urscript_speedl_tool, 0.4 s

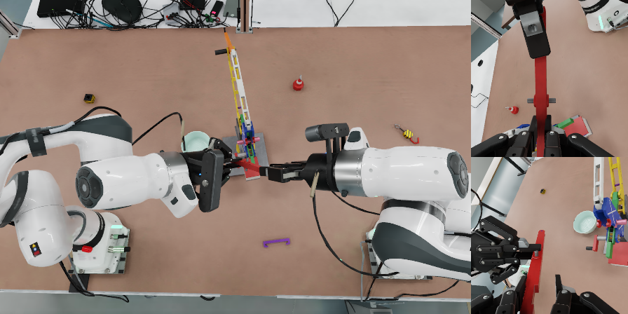R 63 621 220, -73 64 26, 68 62 38, 38. L -16 656 254, 68 64 36, -12 58 -81, 12. Camera 1060, -2 93 38, 100 3 0

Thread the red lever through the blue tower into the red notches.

speedl(in_tool([-0.001, 0.000, 0.007, 0.00, 0.00, 0.00]), a=5) # right
rq_move(145) # right
speedl(in_tool([0.000, 0.000, 0.000, -0.01, 0.00, 0.00]), a=5) # left
rq_move(255) # left
